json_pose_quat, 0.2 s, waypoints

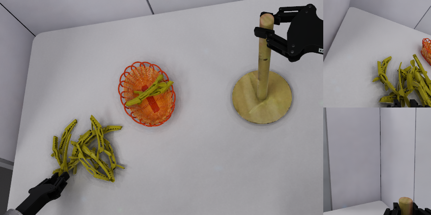R 467 -47 322, 40 91 -9, 92 -40 0, 22. L 278 428 39, 72 -28 -64, -2 -93 38, 23. Camera 144 -12 863, 33 22 -92, 2 -97 -22
{"right": {"position": [0.467, -0.047, 0.322], "rotation": [0.370, -0.615, -0.406, -0.566], "gripper": 0.022}, "left": {"position": [0.278, 0.428, 0.039], "rotation": [0.182, 0.902, 0.066, 0.386], "gripper": 0.023}}

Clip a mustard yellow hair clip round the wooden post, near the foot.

{"right": {"rotation": [0.370, -0.616, -0.405, -0.566], "gripper": 0.000}, "left": {"position": [0.278, 0.428, 0.038], "rotation": [0.181, 0.904, 0.067, 0.382], "gripper": 0.010}}
